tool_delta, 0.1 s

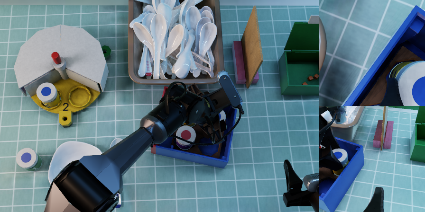R 292 843 176, -17 47 87, 98 0 20, 69. L 132 974 315, 40 90 17, 40 0 -92, 47. Camera 1034, 0 94 33, 100 0 0

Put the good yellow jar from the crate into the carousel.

R500500500500500500501 L520500450500500500454
